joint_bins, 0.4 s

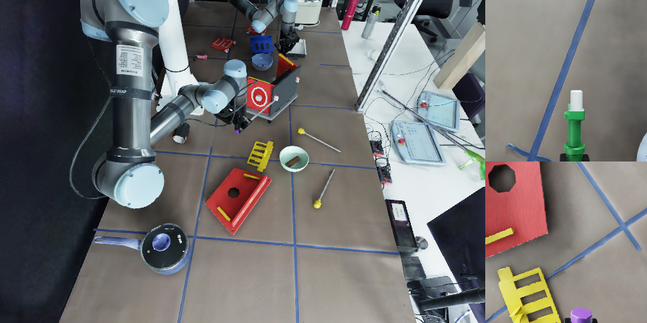R joints 38 -92 130 -87 114 -172, 340 -367 178, 4 3 -100, -81 59 -1, 19. L joints -50 -115 -87 -103 -123 18, 562 354 73, 1 -1 -100, -94 -34 -1, 15. Camera 404 -1125 1024, -3 57 -82, 100 7 1

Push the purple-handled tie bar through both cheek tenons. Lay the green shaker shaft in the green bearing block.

128 130 127 127 128 127 1 128 128 128 128 128 128 0
